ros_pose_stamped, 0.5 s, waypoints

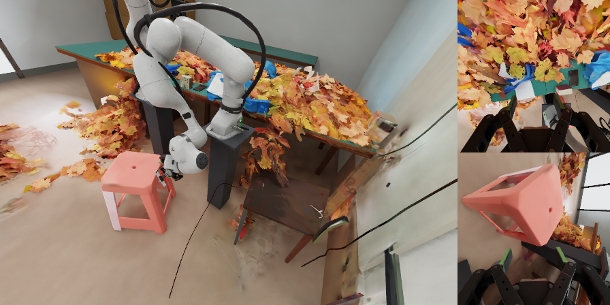R -366 -150 104, -1 75 -66, -1 66 75, 86. L 379 457 642, 9 0 -100, 0 -100 0, 77. Camera -762 -730 832, 67 35 -65, 55 -83 12
right_pose: {position: {x: -0.3663, y: -0.1496, z: 0.1036}, orientation: {x: 0.009, y: -0.911, z: -0.412, w: 0.002}}
right_gripper: {position: 0.0856}
left_pose: {position: {x: 0.3793, y: 0.4574, z: 0.6422}, orientation: {x: -0.999, y: -0.002, z: -0.044, w: 0.001}}
left_gripper: {position: 0.0768}

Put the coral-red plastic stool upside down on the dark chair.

right_pose: {position: {x: -0.3765, y: -0.1551, z: 0.0318}, orientation: {x: 0.102, y: -0.825, z: -0.551, w: 0.069}}
left_pose: {position: {x: 0.3790, y: 0.4572, z: 0.6421}, orientation: {x: -0.999, y: -0.001, z: -0.044, w: 0.001}}
left_gripper: {position: 0.0771}
